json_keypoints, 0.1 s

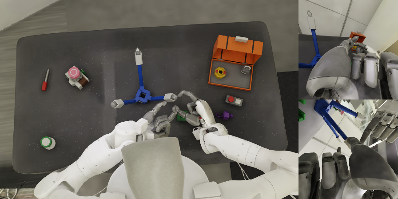R 403 -122 141, 44 88 -17, -90 44 -3, 37, tips -50 -75 197, -47 -119 196, -23 -77 97, -4 -81 91, 15 -88 82. L 376 -82 199, 76 -62 21, -48 -75 -46, 32, tips -45 77 197, -43 117 197, -21 75 100, -1 76 94, 18 83 84. Camera 75 26 1538, 24 -2 -97, -10 -100 0
{"right": {"points": [349.8, -227.9, 161.4, 428.4, -134.9, 141.6, 377.2, -109.5, 140.2], "thumb": [-49.7, -74.7, 196.8], "index": [-46.6, -118.7, 196.0], "middle": [-23.1, -77.5, 96.9], "ring": [-3.6, -80.6, 90.8], "little": [15.4, -87.6, 81.9]}, "left": {"points": [284.7, -7.6, 174.0, 363.4, -100.9, 187.4, 388.2, -62.1, 211.0], "thumb": [-45.1, 77.1, 197.5], "index": [-43.0, 117.3, 196.8], "middle": [-20.5, 75.3, 100.5], "ring": [-1.0, 76.0, 94.3], "little": [18.2, 82.8, 84.4]}}

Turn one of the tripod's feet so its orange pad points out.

{"right": {"points": [349.4, -223.7, 160.4, 428.5, -130.9, 142.2, 377.9, -105.3, 141.1]}, "left": {"points": [284.6, -7.6, 173.9, 362.7, -101.8, 186.7, 388.8, -61.2, 211.4], "thumb": [-45.0, 77.3, 197.4], "index": [-42.9, 116.9, 196.7]}}
